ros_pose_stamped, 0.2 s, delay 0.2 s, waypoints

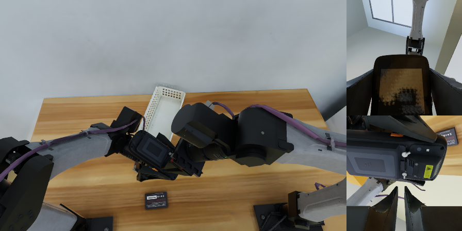R 116 55 246, 25 48 -84, -43 -72 -54, 9. L 132 42 196, -50 -86 -12, 87 -50 -2, 75. Camera -47 72 742, 52 -7 -85, -8 -100 4
right_pose: {position: {x: 0.1158, y: 0.0555, z: 0.2457}, orientation: {x: -0.925, y: 0.253, z: -0.060, w: 0.277}}
right_gripper: {position: 0.0086}
left_pose: {position: {x: 0.1324, y: 0.0415, z: 0.1964}, orientation: {x: 0.642, y: 0.382, z: -0.579, w: 0.325}}
left_gripper: {position: 0.0749}

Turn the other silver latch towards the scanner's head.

right_pose: {position: {x: 0.1154, y: 0.0533, z: 0.2385}, orientation: {x: -0.929, y: 0.250, z: -0.057, w: 0.267}}
right_gripper: {position: 0.0081}
left_pose: {position: {x: 0.1322, y: 0.0412, z: 0.1966}, orientation: {x: 0.643, y: 0.383, z: -0.578, w: 0.325}}
left_gripper: {position: 0.0338}
